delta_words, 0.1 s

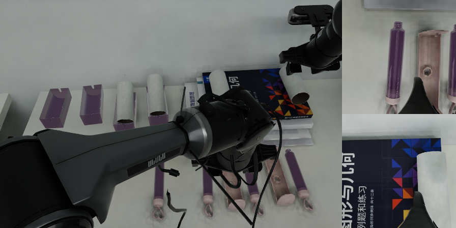R 281 427 519, -1 87 49, 100 0 3, 50. L 96 491 301, 9 96 26, 100 -9 2, 41. Camera 565, -3 74 67, 100 4 0

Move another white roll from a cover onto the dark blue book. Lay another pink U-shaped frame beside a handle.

R left 10 up 2 away 4 tipaway 2 close 1 L left 10 up 1 away 4 ccw 2 close 1
